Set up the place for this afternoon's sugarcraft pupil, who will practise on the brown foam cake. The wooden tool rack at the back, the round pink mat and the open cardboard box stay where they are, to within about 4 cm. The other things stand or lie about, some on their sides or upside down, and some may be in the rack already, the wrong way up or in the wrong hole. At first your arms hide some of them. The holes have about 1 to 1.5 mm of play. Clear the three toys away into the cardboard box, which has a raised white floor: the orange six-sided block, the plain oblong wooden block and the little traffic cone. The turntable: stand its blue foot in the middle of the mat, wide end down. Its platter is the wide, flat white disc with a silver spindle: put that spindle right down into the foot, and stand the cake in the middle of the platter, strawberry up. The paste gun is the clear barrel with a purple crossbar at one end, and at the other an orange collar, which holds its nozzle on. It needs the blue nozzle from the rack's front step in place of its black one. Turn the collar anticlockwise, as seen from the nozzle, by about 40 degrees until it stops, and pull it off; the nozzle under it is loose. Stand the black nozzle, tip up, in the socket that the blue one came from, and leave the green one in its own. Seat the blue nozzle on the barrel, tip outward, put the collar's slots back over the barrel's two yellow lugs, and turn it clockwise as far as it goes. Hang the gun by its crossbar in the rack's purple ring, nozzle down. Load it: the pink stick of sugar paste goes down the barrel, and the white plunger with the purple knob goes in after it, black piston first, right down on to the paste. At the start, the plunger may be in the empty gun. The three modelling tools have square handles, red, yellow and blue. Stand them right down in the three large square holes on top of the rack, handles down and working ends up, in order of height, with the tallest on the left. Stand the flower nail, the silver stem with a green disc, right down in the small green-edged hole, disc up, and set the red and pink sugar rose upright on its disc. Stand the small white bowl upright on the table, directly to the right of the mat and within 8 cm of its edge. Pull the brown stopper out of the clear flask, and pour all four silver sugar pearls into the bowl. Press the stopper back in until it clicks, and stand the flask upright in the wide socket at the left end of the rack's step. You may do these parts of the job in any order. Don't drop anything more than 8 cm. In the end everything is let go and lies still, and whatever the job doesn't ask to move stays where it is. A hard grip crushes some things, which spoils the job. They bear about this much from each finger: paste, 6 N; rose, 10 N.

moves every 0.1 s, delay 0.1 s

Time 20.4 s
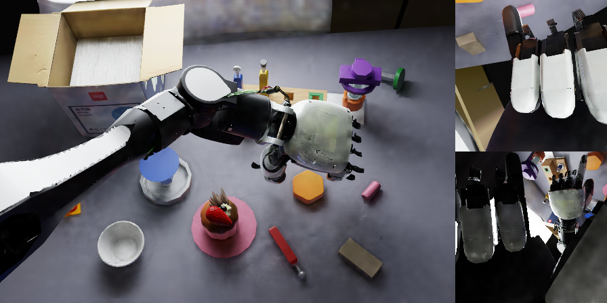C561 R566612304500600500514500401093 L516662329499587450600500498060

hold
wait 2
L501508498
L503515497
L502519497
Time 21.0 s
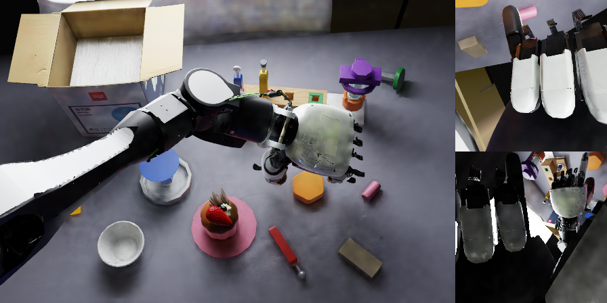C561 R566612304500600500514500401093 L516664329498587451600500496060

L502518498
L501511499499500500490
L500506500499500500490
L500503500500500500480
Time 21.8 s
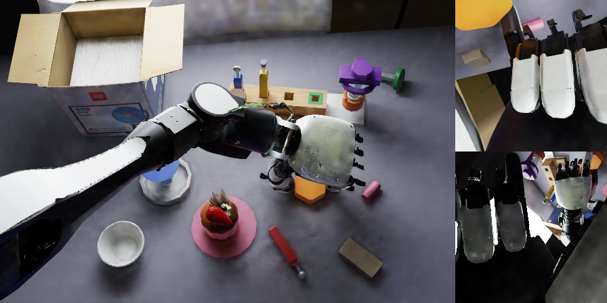C561 R566612304500600500514500401093 L517669328499587450600499496045

L498502500500500501493
L498499501
L498495501
L499487501
L500479501
L502482501
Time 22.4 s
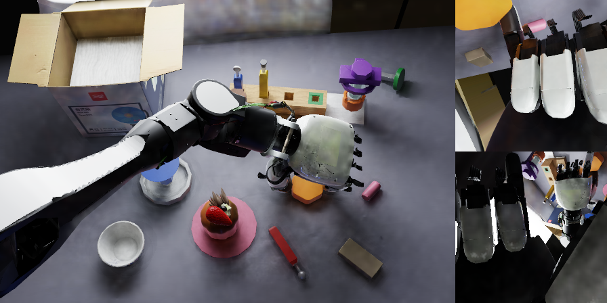C561 R566612304500600500514500401093 L516668328496587450600502496045

L503489501
L502496499
L502498499
L502497499
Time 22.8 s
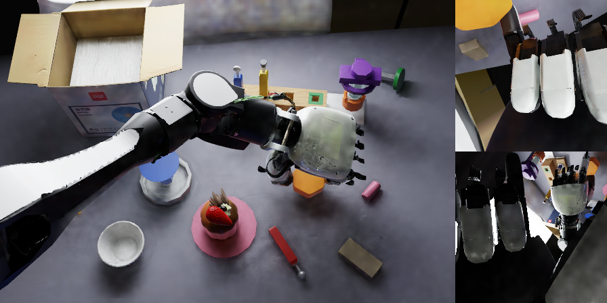C561 R566612304500600500514500401093 L517665328497587451600501496045

L502497499
L502498500
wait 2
L499477501505497493490
L496455501510495487490
L489443502511492485490
L484445503511489487490
L479451503510487489490
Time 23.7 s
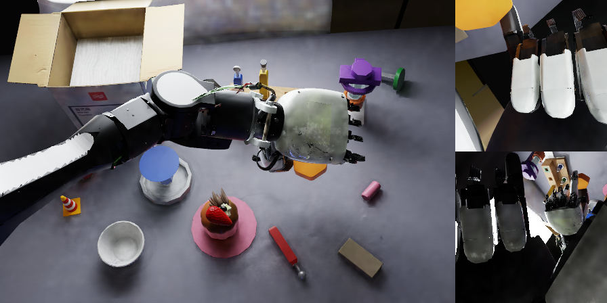C561 R566612304500600500514500401093 L515648330515591462599485503045

L477453502509486490490
L471458505507484493490
L468461507507482494490
L465466509507481496490
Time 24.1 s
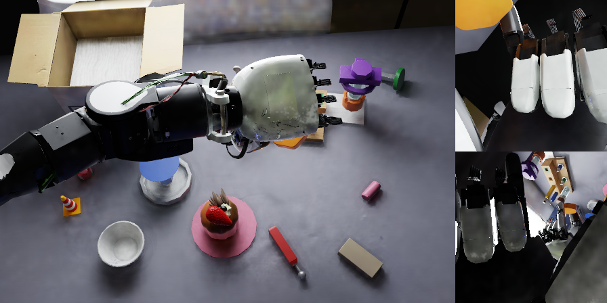C561 R566612304500600500514500401093 L506631333533592479594471519045

L463471508504480497490
L463477510503482499490
L465482509501484500490
L472487509501487501490
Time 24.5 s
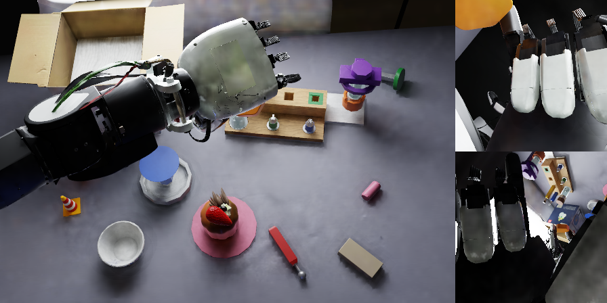C561 R566612304500600500514500401093 L492620338539592495585466540045

L472489510501487501490
L469490512500486502490
L470492511499487502490
L467494513499487503490
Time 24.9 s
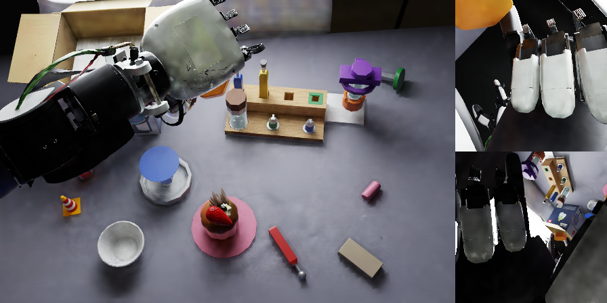C561 R566612304500600500514500401093 L481615343537593503577468555045

L466495514498486503490
L468496514497487503490
L468498515495487502490
L466501516493486502490
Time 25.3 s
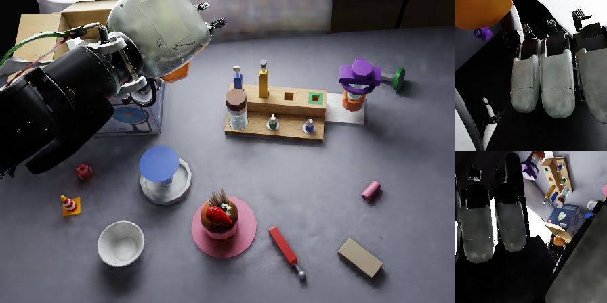C561 R566612304500600500514500401093 L469614348531595507568472568045

L467501516494487503490
L468503517493488503490
L469505518491489503490
L473505516492490503490
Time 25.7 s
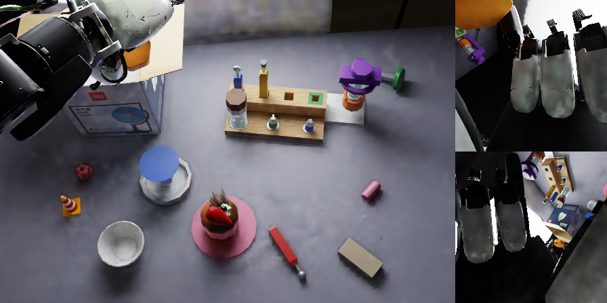C561 R566612304500600500514500401093 L456614354526597503557482580045

L472507517490489503490
L471509519489489503490
L477508516491490501490
L476510516489490502490
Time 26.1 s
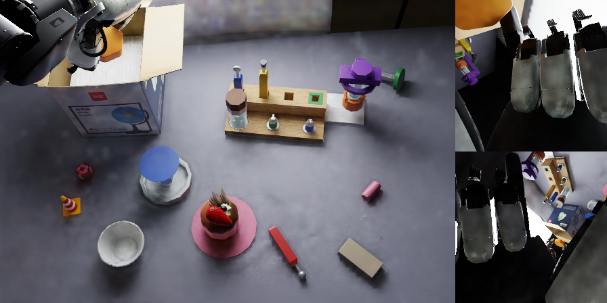C561 R566612304500600500514500401093 L446617361521597494546496589045

L473512519486489503490
L482508514490491501490
L484509514490490500490
L482513515487489500490
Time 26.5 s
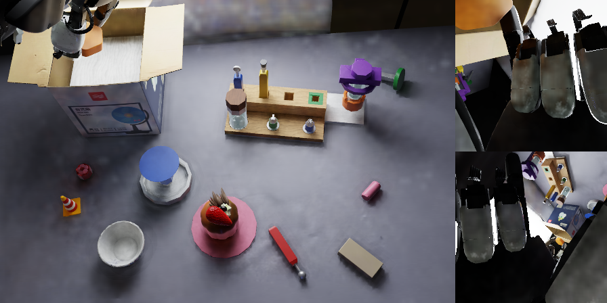C561 R566612304500600500514500401093 L437621367520596481535511593045

L481517517486486500490
L483518515488484499490
L490521509493490500490
L497521504497496500490
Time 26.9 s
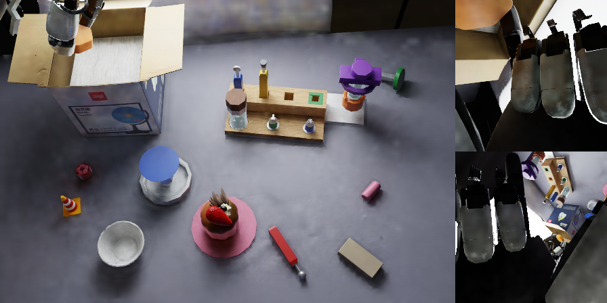C561 R566612304500600500514500401093 L431627372524593470519525595045

L500520501
L498516500
L499512501
L500507501
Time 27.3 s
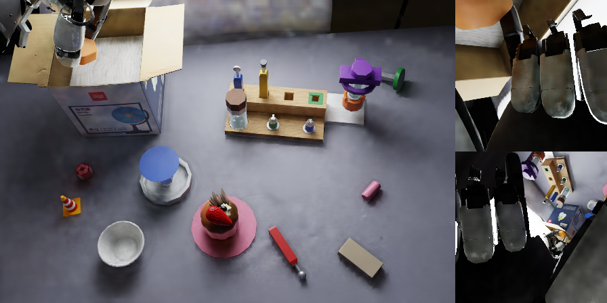C561 R566612304500600500514500401093 L431634372524592468517528594045

L500505501
L500506501
L500508501
L500509500
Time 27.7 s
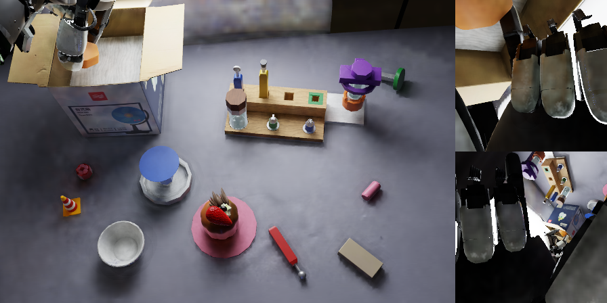C561 R566612304500600500514500401093 L431637373524592469517528595045

L500508500
L500505500
L500502501
hold
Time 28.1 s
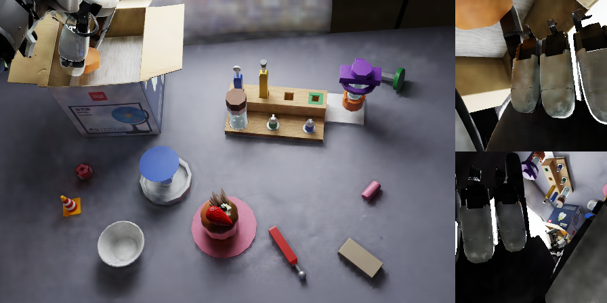C561 R566612304500600500514500401093 L431639372524592469517528594045

hold
hold
hold
L500501500500500500520
L500501500500500500520
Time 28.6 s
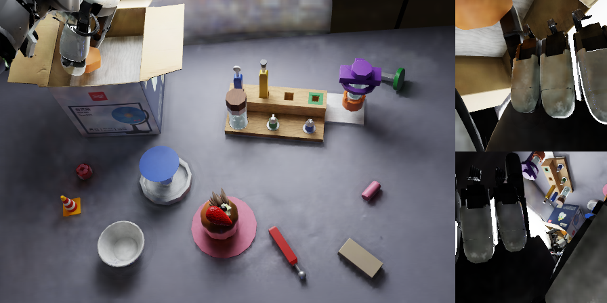C561 R566612304500600500514500401093 L431639373524592469517528595045

L500500500500500500513
L500500500500500500509
L500500500500500500507
L500500500500500500506
